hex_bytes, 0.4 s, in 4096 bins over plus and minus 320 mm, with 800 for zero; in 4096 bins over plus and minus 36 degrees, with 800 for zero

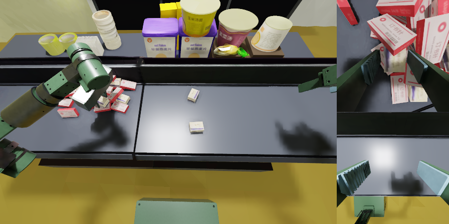R 445 329 250, 0 93 37, 100 0 -2, 86. L -300 476 310, -32 94 15, 38 -2 92, 49. Base. Head 14 41. Camera 520, -2 89 46, 100 2 0

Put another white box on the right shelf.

80080080080080080000880C7FF80B80F800802934800800800800800
